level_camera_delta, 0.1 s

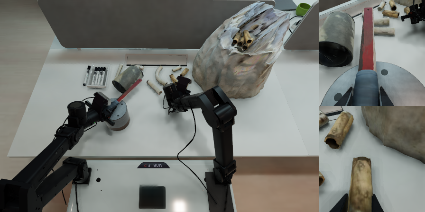R 146 862 613, 36 51 78, 91 -2 -41, 23. L -203 746 438, 55 41 72, 78 4 -62, 26. Camera 879, 1 86 51, 100 -1 0

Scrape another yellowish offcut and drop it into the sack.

R498500501500499500477 L503510492495502500474
